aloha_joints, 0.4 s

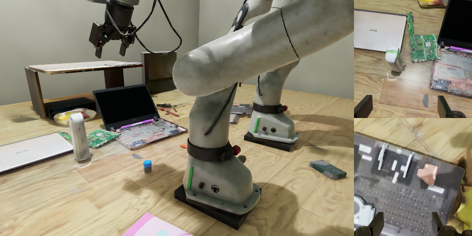R joints -31 -11 -17 -153 -6 148 6, 302 -577 169, 6 -8 -99, -75 -66 1, 68. L joints 4 -64 6 -163 1 126 7, 349 309 393, 46 -2 -89, 0 -100 2, 88. Camera -290 772 437, 58 -74 -32, -79 -62 0
[0.067, -1.117, 0.104, -2.845, 0.021, 2.194, 0.124, 1.00, -0.540, -0.188, -0.289, -2.678, -0.109, 2.582, 0.107, 0.78]

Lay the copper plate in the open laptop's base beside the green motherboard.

[0.067, -1.117, 0.104, -2.845, 0.021, 2.194, 0.124, 1.00, -0.553, 0.032, -0.326, -2.530, 0.015, 2.587, 0.104, 0.77]
